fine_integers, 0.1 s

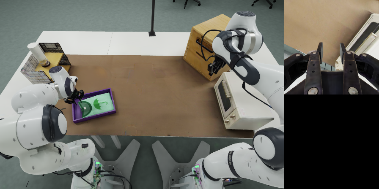R 453 -376 338, 0 0 -100, 51 -86 0, 33. L 398 501 72, 0 0 -100, 61 -79 0, 34. Camera -165 16 1008, 56 2 -83, 3 -100 -1
45252,-37563,33814,30272,8345,17,3349,39797,50149,7158,29704,10122,22,3362

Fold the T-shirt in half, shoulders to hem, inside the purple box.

45250,-37576,33811,30269,8345,21,3347,39802,50071,6526,29708,10114,-43,3377
